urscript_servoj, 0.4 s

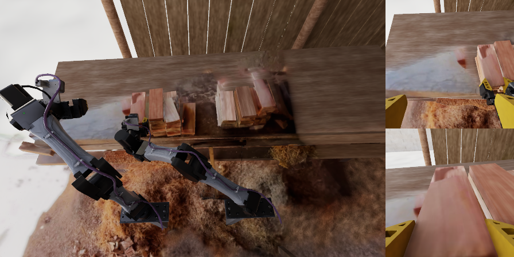R joints 63 155 123 13 59 18, 422 284 111, 99 4 -16, 4 -100 -2, 69. L joints 48 98 117 -70 34 35, 339 463 361, 76 0 -65, 0 -100 0, 93. Camera -129 11 959, 50 -1 -87, -4 -100 -1
servoj([1.0980, 2.7006, 2.1437, 0.2296, 1.0310, 0.3107]) # right
rq_move(65) # right
servoj([0.8349, 1.7048, 2.0347, -1.2211, 0.5955, 0.6103]) # left
rq_move(0) # left

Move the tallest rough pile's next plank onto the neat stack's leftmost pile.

servoj([1.0980, 2.7573, 2.1413, 0.2684, 1.0415, 0.3040]) # right
rq_move(105) # right
